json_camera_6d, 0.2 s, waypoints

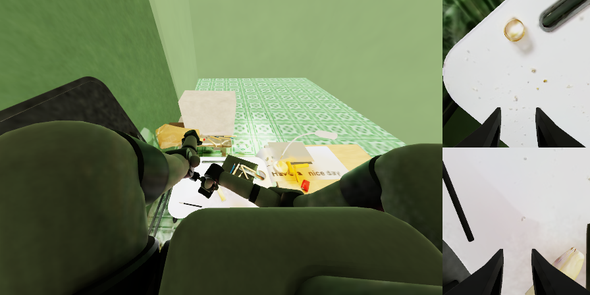R -82 240 675, -24 59 77, 46 -63 62, 25. L -203 80 825, 0 69 73, 80 43 -41, 31. Base. Camera 726, 0 -69 -72
{"right": {"position": [-0.082, 0.240, 0.675], "rotation": [-0.854, -0.508, 0.116, 0.461, -0.632, 0.623], "gripper": 0.025}, "left": {"position": [-0.203, 0.080, 0.825], "rotation": [0.597, -0.581, 0.553, 0.802, 0.434, -0.410], "gripper": 0.031}, "base": [0.000, 0.000, 0.000]}

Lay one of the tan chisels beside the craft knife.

{"right": {"position": [-0.035, 0.224, 0.694], "rotation": [-0.768, -0.606, 0.207, 0.600, -0.569, 0.562], "gripper": 0.027}, "left": {"position": [-0.203, 0.081, 0.825], "rotation": [0.595, -0.583, 0.553, 0.804, 0.432, -0.409], "gripper": 0.030}, "base": [0.000, 0.000, -0.001]}
